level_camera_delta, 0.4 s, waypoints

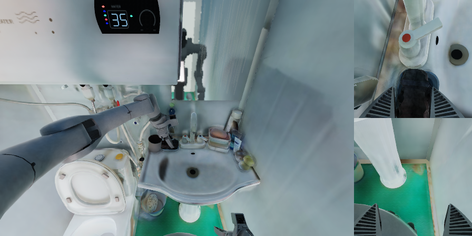R 264 847 256, 1 87 49, 100 -1 -1, 119. L -33 579 618, 30 93 20, 16 16 -97, 62. Base. Camera 744, 0 54 84, 100 0 0

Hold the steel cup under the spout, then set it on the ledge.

R500500500500500500500 L504479500522492502515 B500500500
